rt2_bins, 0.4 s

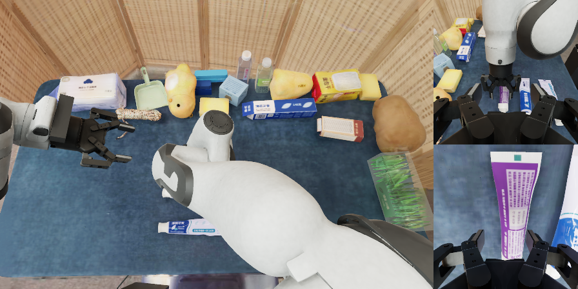R 480 108 34, -2 26 -96, -99 -11 -1, 58. L 448 239 274, 10 -83 -54, -99 -12 1, 68. Camera 235 9 837, 38 2 -93, 9 -100 1

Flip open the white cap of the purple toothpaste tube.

0 129 122 152 128 128 128 82 128 128 128 128 128 128 51
